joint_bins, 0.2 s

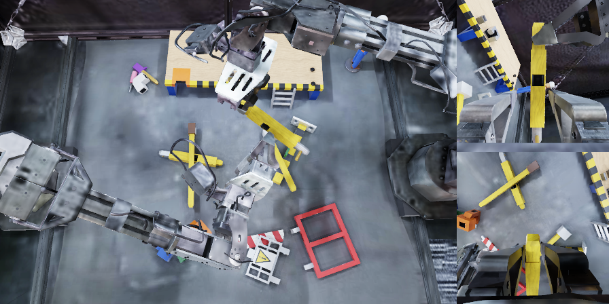R joints -19 19 -22 11 90 13, 104 -19 215, -18 8 -98, 84 -51 -20, 16. L joints -20 35 -7 -99 -89 -12, 35 -56 196, 94 -31 -15, 5 -31 95, 36. Camera -177 20 787, 31 -1 -95, -3 -100 0

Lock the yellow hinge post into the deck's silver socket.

128 128 128 128 128 128 0 128 128 128 128 128 128 143
